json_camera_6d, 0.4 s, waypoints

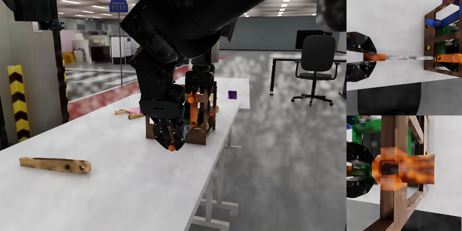R 71 19 906, -10 100 3, 95 10 -30, 18. L -1 65 683, 16 72 68, 95 8 -30, 16. Camera 318, 0 -96 -27
{"right": {"position": [0.071, 0.019, 0.906], "rotation": [0.304, 0.005, 0.953, 0.948, 0.100, -0.303], "gripper": 0.018}, "left": {"position": [-0.001, 0.065, 0.683], "rotation": [0.266, -0.690, 0.673, 0.952, 0.075, -0.298], "gripper": 0.016}}

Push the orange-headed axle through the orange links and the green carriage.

{"right": {"position": [0.071, 0.019, 0.906], "rotation": [0.306, 0.004, 0.952, 0.948, 0.096, -0.305], "gripper": 0.000}, "left": {"position": [0.001, 0.062, 0.692], "rotation": [0.266, -0.690, 0.673, 0.952, 0.076, -0.298], "gripper": 0.000}}
